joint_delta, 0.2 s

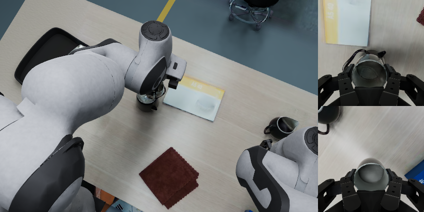R joints 10 -11 -13 -160 -5 149 9, 374 -267 134, 0 0 -100, -80 -60 0, 55. L joints -75 7 63 -141 -10 144 35, 474 162 147, 1 0 -100, -99 -12 -1, 55. Camera 105 -21 1024, 33 15 -93, 42 -91 0

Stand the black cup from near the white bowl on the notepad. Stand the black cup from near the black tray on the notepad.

R520533526536522496560460 L558624421625361432494460
